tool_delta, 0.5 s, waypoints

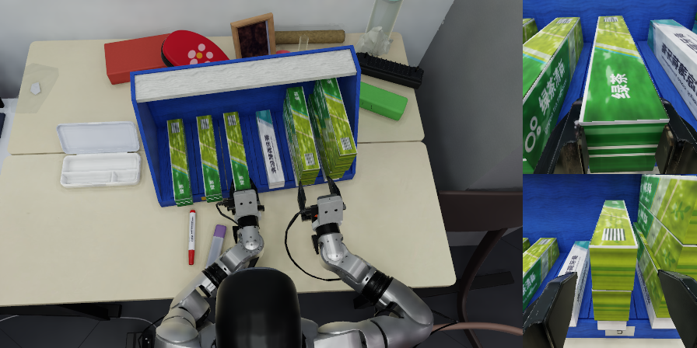R 133 874 364, -19 3 98, 98 -2 19, 60. L -34 965 404, -16 14 98, 99 1 16, 34. Camera 1035, 1 91 40, 100 -1 0

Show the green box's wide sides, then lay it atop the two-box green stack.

R529488445546528476500 L609492447463511548490
